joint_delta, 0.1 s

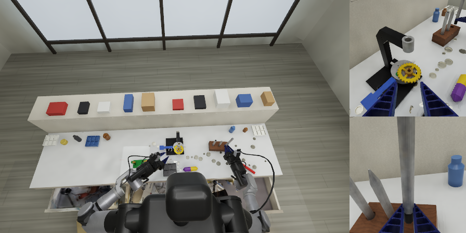R joints 7 -38 3 -79 12 -23 -31, 439 -396 94, 97 17 -16, 14 -97 -19, 14. L joints -5 57 -32 -130 34 21 82, 361 65 189, 61 -70 -37, -76 -65 0, 35. Camera 31 19 1317, 49 -2 -87, -5 -100 0

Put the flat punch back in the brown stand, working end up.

R497542472493523526441486 L500500500500500500500499
